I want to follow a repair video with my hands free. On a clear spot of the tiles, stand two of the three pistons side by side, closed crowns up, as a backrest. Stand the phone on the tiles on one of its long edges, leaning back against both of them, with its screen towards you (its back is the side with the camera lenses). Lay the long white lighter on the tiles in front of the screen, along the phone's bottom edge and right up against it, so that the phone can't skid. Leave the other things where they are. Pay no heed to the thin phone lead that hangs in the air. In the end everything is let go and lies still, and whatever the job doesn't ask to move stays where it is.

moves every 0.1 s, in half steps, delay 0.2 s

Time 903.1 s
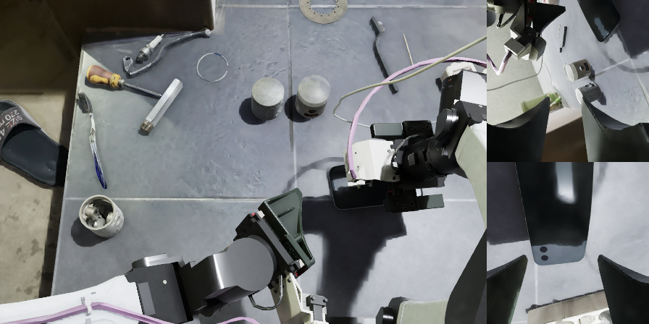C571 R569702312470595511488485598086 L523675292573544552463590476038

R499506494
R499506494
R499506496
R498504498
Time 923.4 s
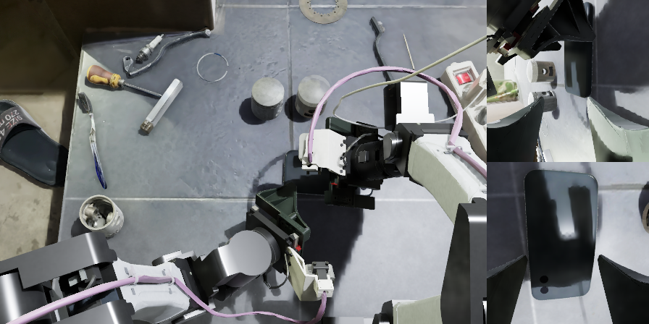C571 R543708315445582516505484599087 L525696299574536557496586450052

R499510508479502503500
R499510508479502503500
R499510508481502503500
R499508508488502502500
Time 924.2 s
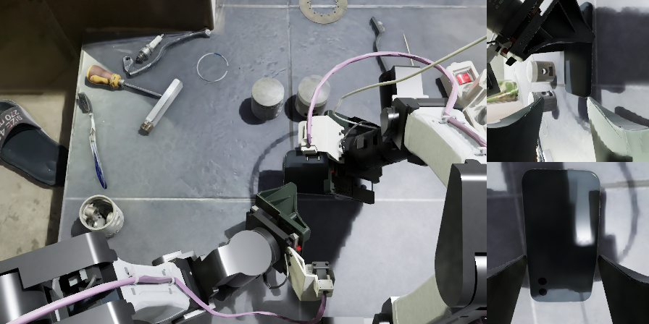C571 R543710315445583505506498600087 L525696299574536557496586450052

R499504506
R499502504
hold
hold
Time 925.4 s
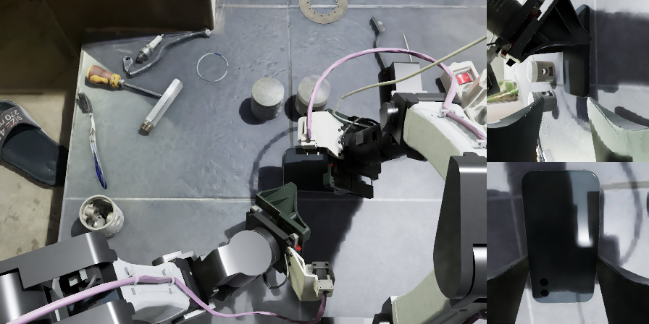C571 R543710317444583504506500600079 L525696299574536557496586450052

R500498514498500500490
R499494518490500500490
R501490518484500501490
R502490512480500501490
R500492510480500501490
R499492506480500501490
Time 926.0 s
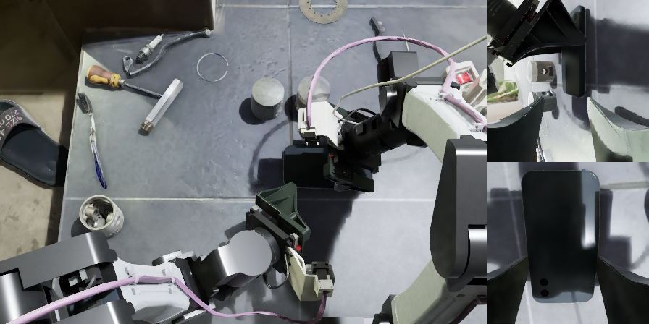C571 R543709318444583496506509599079 L525696299574536557496586450052

R499492504480500501490
R500494500484500501490 L520516513
R499494494486500502490 L541534525500500502500
R499496492489500502490 L544536527
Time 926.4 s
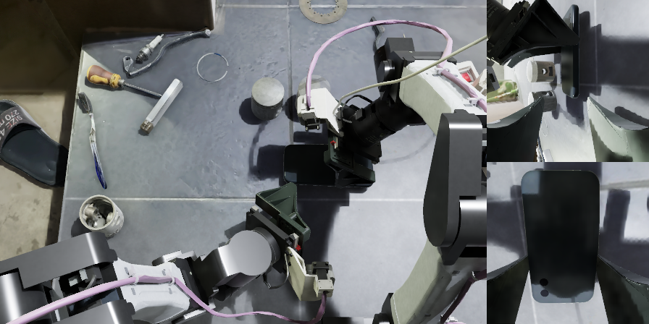C571 R543708318444581485506522597079 L525696299574537557496586450052

R499496492494500501490 L543516533
R499498492 L541498535503502492500
R499498492 L539490536504502490500
R499498492 L534494530503502492500
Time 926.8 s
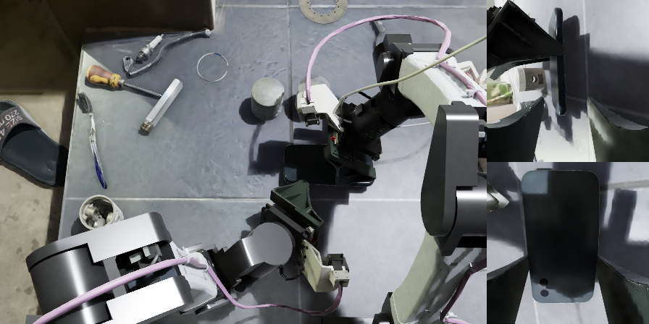C571 R543707318444581482506526596079 L531703303572540557494585448052

R499498492 L524494518503504496500
R499498494 L520494517
R499498496 L516494517
R499498496 L515498519502500498500
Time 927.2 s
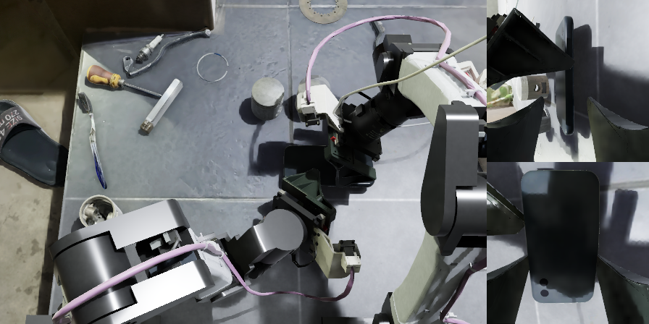C571 R543707318444580481505527596079 L536703308573537557497586449052

L515500519
L513498518
L511500520
L510500516
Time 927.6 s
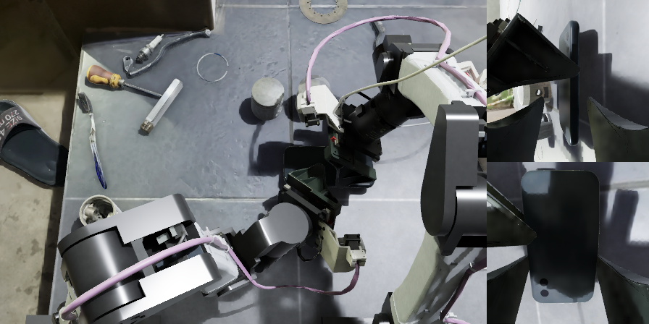C571 R543707318444580481505527596079 L538703310573536558498586449052

L507502509
L503500505
L504500503
L503500505
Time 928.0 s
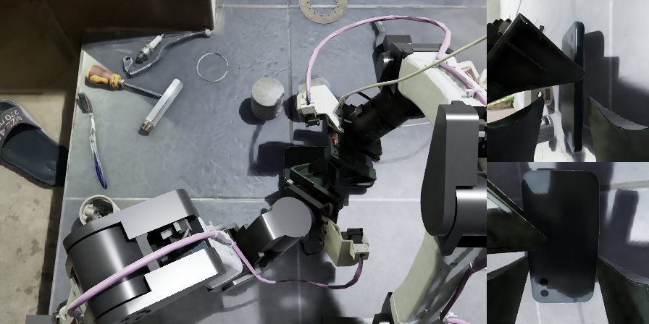C571 R543707318444580480505527596079 L539703312573536558498586449052

L503500505
hold
hold
hold
hold
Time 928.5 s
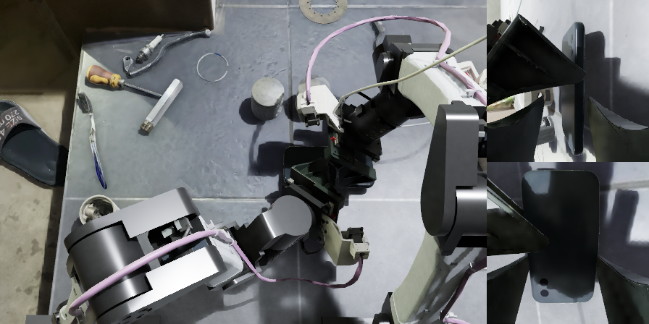C571 R543707318444580480505527596079 L539703312573536558498586449052

hold
R500500500500500502514
R500500500500500502509
R500500500500500500507
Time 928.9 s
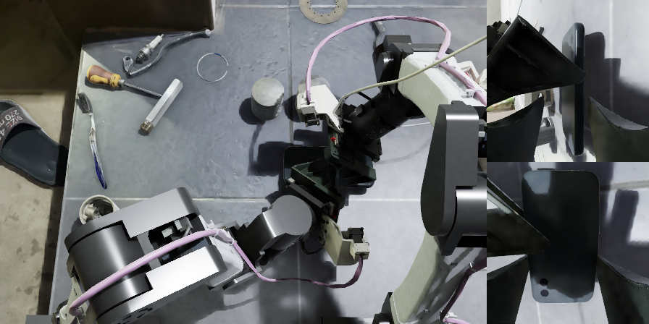C571 R543707318444580480506527596079 L539703312574536557497586450052

R499502504 L500496500
R501502504 L500494500
R501502504 L500496500
R501502504 L500494500500500498460
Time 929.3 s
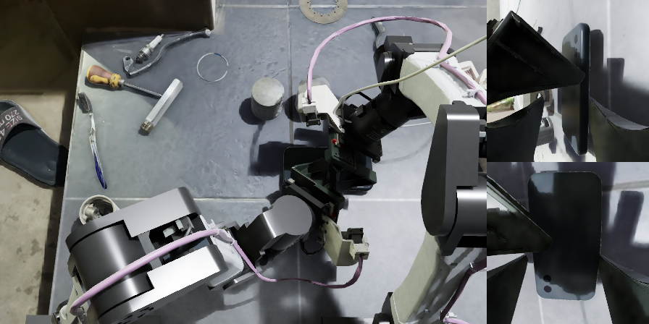C571 R543707317443579480506529596086 L539704312574536557497586449053

R502502502 L500496500500500500460
L500494502500498498465
L500494502500498498486
L498496500500498498489
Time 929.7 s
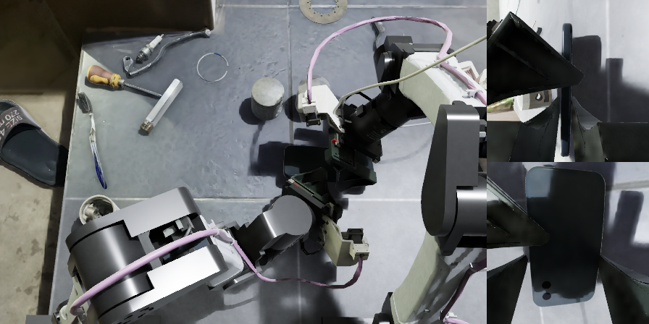C571 R543707317443579480506529596086 L539704312574537557496586449012

L500496500500500498489
L500496500500500498489
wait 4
R506488513504498499500
R510476526508496499500
R523450532508496499500
R535426534508494499500
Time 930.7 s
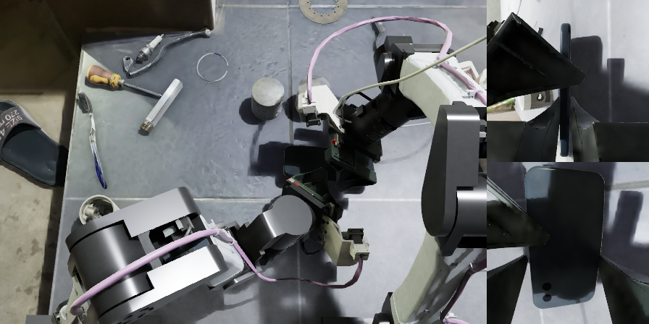C571 R543707317443580480506528596086 L540704312574536557496586450011

R531432535510496502500
R541442533517502505500
R553446525519510507500
R568440529527518510500 L506474501495502495490
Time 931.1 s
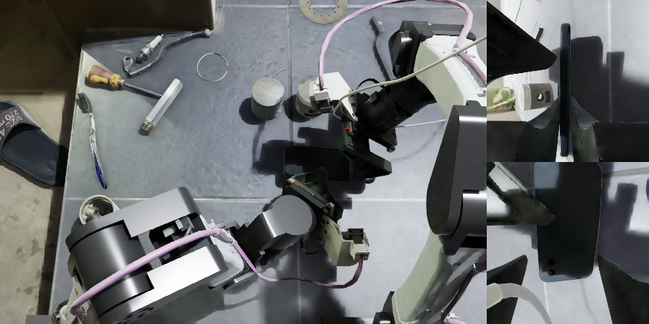C571 R548699318444580478506530595086 L540704312574536557497586450011

R573430538535520512500 L512448500491504491490
R571428539537520512500 L513430508481504489490
R566428541537520512500 L518418515474504486490
R566426543537520512500 L523414524468502487490
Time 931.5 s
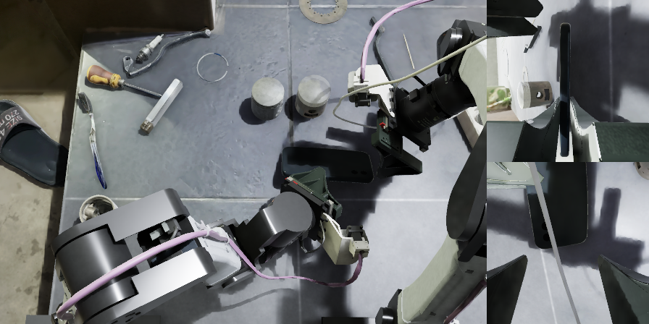C571 R560695320441580490517524596086 L538702312573540555496584445011

R566424543539522512500 L524412526464502486490
R571426539539522512500 L525424524464504486490
R571426536537524512500 L523434524466504487490
R564432532533520509500 L522446518472506487490
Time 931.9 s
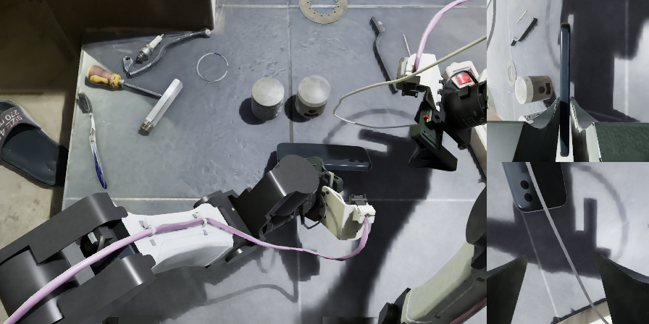C571 R571690322438579506528515595086 L537696315571551549496572431011

R536442528527510506500 L519454521467506489490
R510452524522502503500 L516456525463506490490
R499458522518500503500 L517454535459504488490
R497460520516500502500 L518464537457504489490
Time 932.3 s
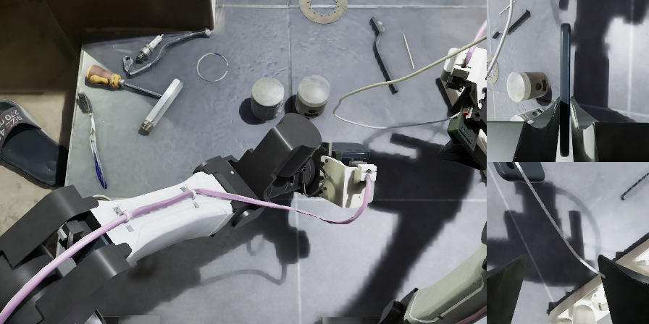C571 R583685324438575522540506591086 L535692319569562537498553415011

R497460520514500502500 L517484535453506493490
R499462520514500502500 L513500532450506494490
R499466516514498502500 L513502534451506492490
R498478510510498502500 L512500536451506490490
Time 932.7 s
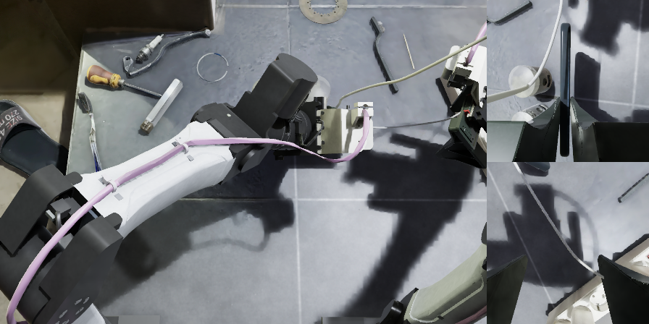C571 R583684325437574524540505591086 L533688326569569524502531405011

R499490506 L512500536451506490490
L511502534453506491490
L515500521467508489490
L516502515472508487490
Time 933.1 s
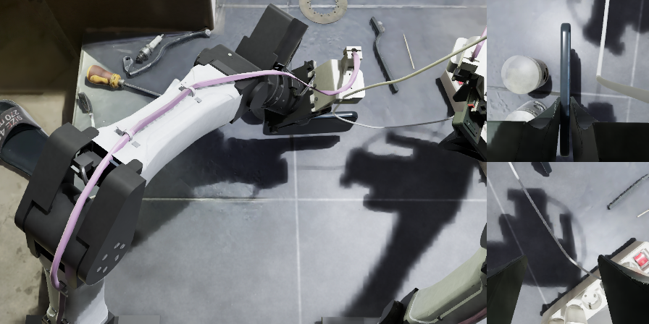C571 R582680327436572527539500592086 L531689333567574506506504400011

L513502510471508489490
L512504514471508491490
L511506510479506491490
L509504506483506491490
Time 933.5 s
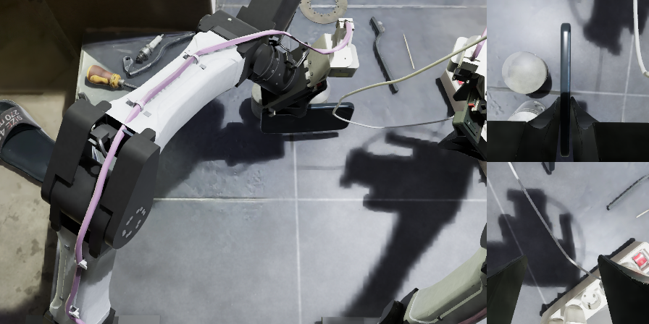C571 R582680327436572527539500592086 L530690336568573496506489401011

L507502497481506493490
L504504501479506493490
L500510502479506495490
L502510502481506493490
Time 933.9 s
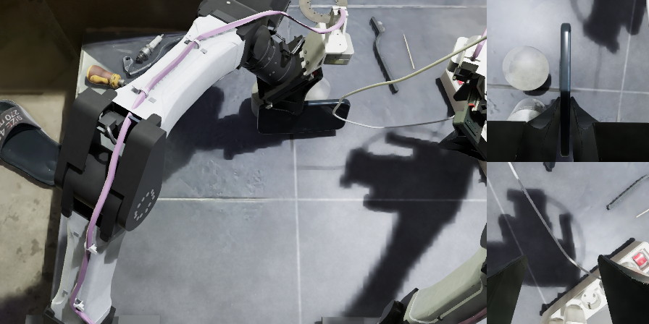C571 R582680327436572527539500592086 L529691338568573490508479402011

L508506499489506492490
L512502498493508491490
L515500494495508491490
L515500494495508491490
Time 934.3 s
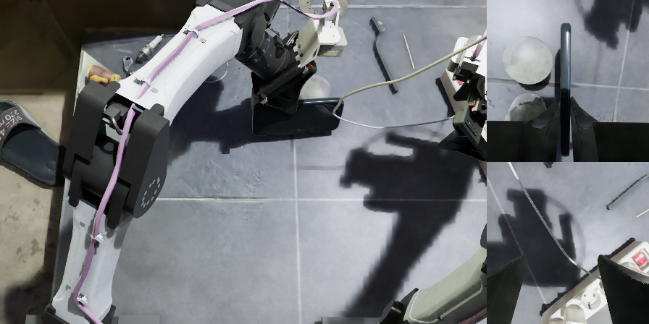C571 R582680327436572527539500592086 L527692339567573485510471405011

L513502494495508491490
L513502494495508491490
L511504494495508493490
L507504495497506495490
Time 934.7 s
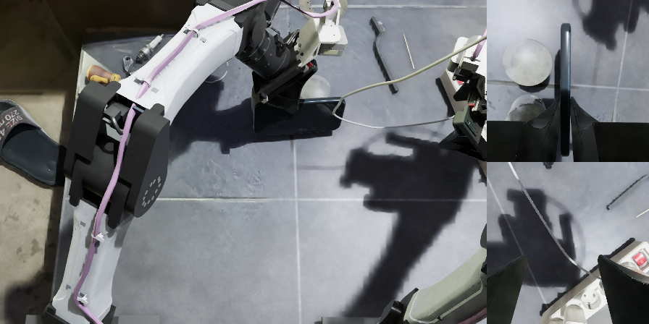C571 R582680327436572527539500592086 L527692339568572484509470405011

L504502499
hold
hold
hold
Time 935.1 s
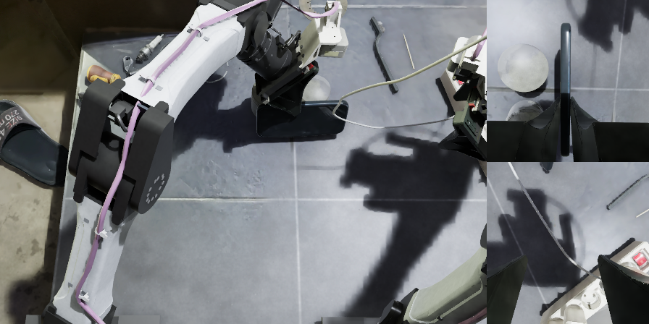C571 R582680327436572527539500592086 L528692338569570481505469405011

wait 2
L499508504
L499514506
L497518508
L496518510
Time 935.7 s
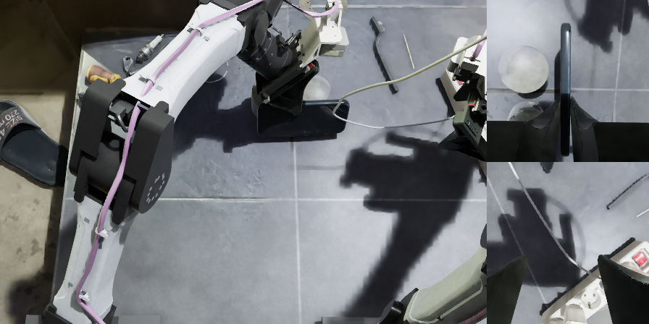C571 R582680327436572527539500592086 L529692338569570480505468405011

L498512510
L500512510
L500512510
L500510510
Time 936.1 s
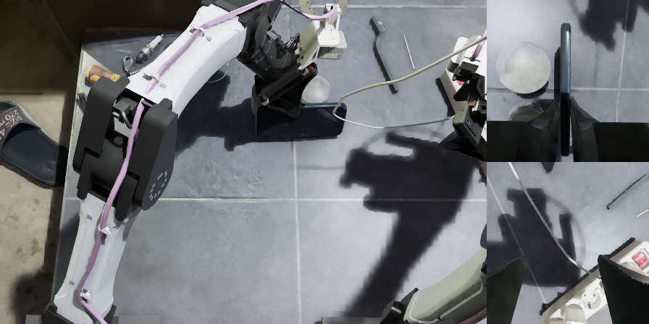C571 R582680327436572527539500592086 L528695338568570479505467406011

L499508506
L499506506
L499506504
L499506504
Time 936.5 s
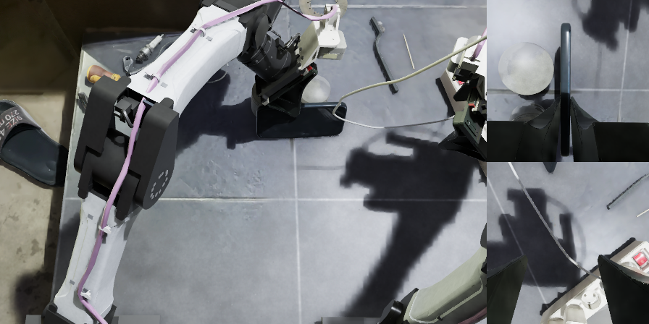C571 R582680327436572527539500592086 L528696339569570480505468405011

L499506504
L498506502
L498506500
L496506499
L498506498
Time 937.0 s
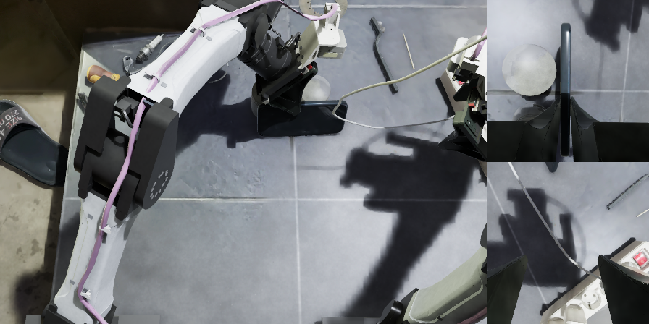C571 R582680327436572527539500592086 L529696340569570481505469405011

L498506498
L498506498
L499506496
L499504496
L499504496
L499502496
L499502496
L498502498
L498502498
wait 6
L498498500500500500514
L498496500502500500510
L500494500502500498508
L501486504
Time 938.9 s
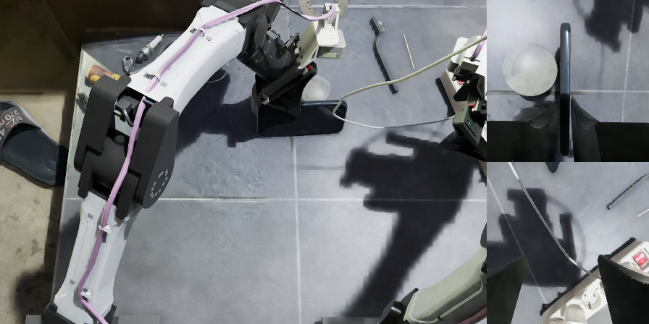C571 R582680327436572527539500592086 L528697340569569480505468405017

L504470511509500495500
L506456513511500494500
L509436518518500491500
L511416522522500487500
L514390527529500484500
L516370529533500483500
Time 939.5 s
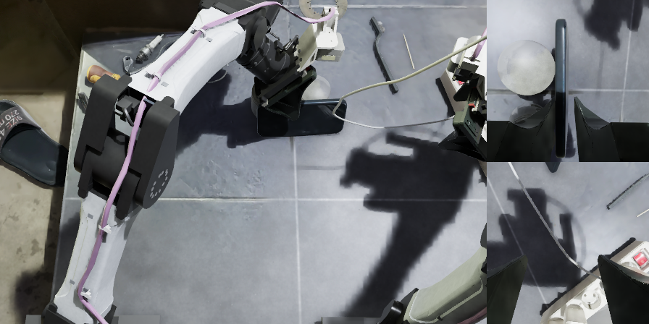C571 R582680327436572527539500592086 L528697339569569480505468406021

L497366532532494487500
L481370533532486491500
L453406531524476504500
L427444527514466514500
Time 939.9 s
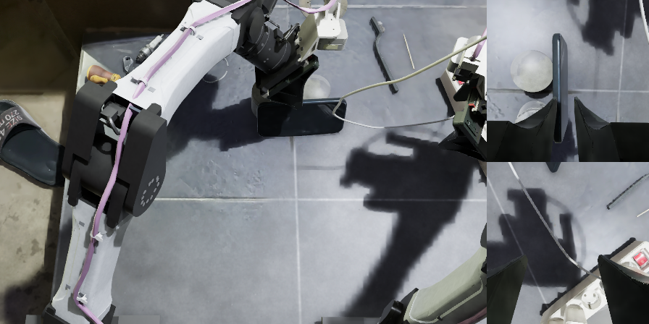C571 R582680327436572527539500592086 L528687341572568486504475403021

L436478520505470517500
L430498519501466520529
L425502516500462524529
L435490516503468519516
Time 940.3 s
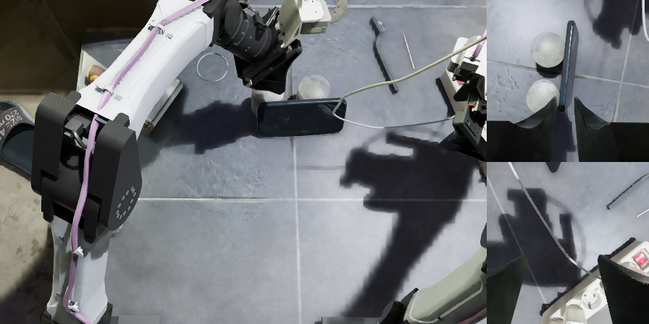C571 R582680327436572527539500592086 L520681343569572497517480404027

L432482522507466519500
L424484520507464521500
L436482518505468519500
L430486521505466521500
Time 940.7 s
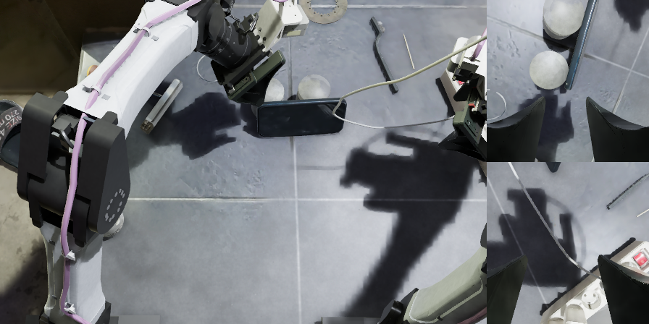C571 R582680327436572527539500592086 L509686343560580503533478408049

L422492518504462523500
L433488516505468519500
L426488519505466521500
L420490520504464525500
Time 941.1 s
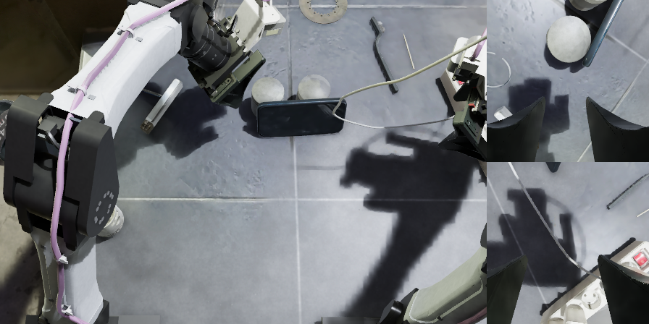C571 R582680327436572527539500592086 L499689344550586509549480415049

L433486516505468521500
L425490514504466523500
L417492511502462527500
L429486511503468523500
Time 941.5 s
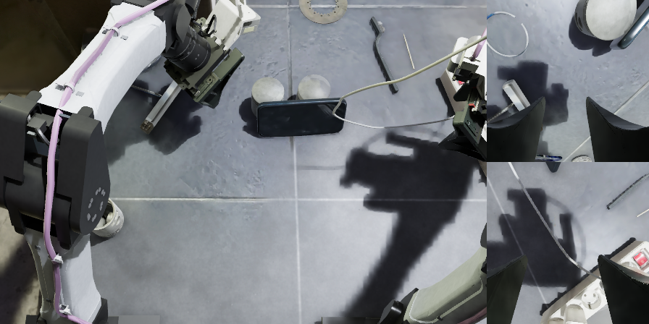C571 R582680327436572527539500592086 L489693345539591513563484424049

L425488513503466523500
L427492511503468523500
L428496509503468523500
L446492510503476519500
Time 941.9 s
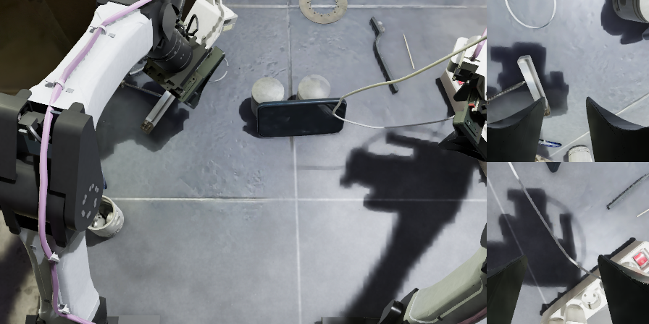C571 R582680327436572527539500592086 L479695346527595515574489434049

L460500508504482515500
L470506508504486513500
L470512508502486511500
L474510512505486509500
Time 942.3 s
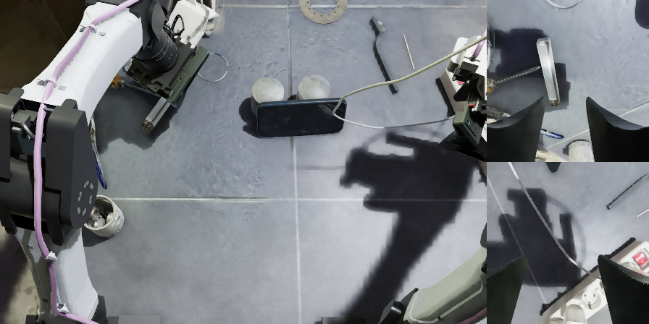C571 R582680327436572527539500592086 L472696346519597516580493441049

L476510512505488509500
L476514510503490509500
L478514511503490509500
L478516511503490509500
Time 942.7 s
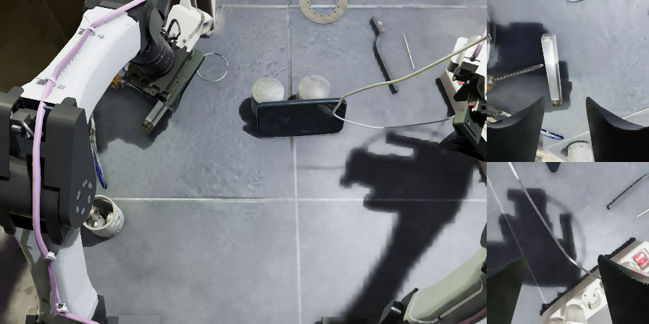C571 R582680327436572527539500592086 L470699346517597516583495444049

L478516511503490509500
L482514509501492508500
L484510510501492508500
L486508510501492506500
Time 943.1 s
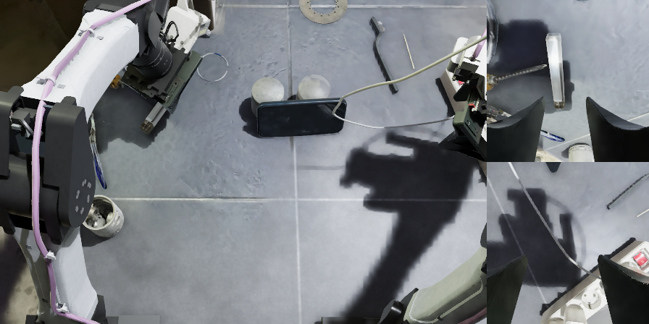C571 R582680327436572527539500592086 L469700346515597517584496446049

L486504510503494507500
L488502510503494507500
L486504510503494507500
L489502508501494504500
